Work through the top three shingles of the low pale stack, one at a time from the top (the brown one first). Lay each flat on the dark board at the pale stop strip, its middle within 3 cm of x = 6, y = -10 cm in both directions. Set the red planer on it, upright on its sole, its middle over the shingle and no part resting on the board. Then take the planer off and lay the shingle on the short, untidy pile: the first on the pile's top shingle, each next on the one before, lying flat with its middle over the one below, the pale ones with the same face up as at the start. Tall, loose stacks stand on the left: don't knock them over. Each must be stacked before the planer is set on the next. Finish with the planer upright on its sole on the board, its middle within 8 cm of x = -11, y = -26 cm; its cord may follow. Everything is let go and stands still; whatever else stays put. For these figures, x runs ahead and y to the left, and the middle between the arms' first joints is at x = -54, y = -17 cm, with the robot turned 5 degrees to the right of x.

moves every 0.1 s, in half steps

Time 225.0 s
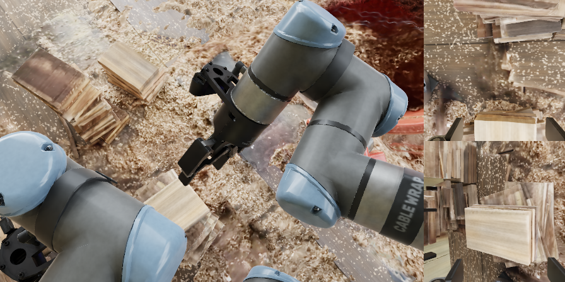C568 R488638289452578461562562548088 L453644261501599487437511577087

done
